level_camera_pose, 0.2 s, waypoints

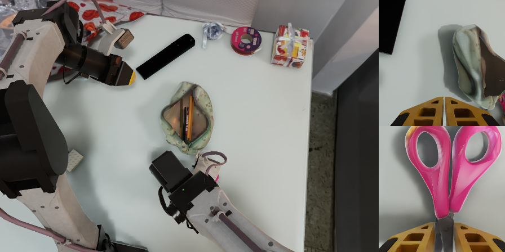R 14 687 70, 5 99 11, 93 -1 -37, 16. L -145 583 351, 66 75 9, 67 -53 -53, 0. Camera 701, 0 93 36, 100 0 0
R504672267505599511593499463016 L464646338566575509567447447000

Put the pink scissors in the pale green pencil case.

R503665269505599512593500464000 L464646338566575508567447447000
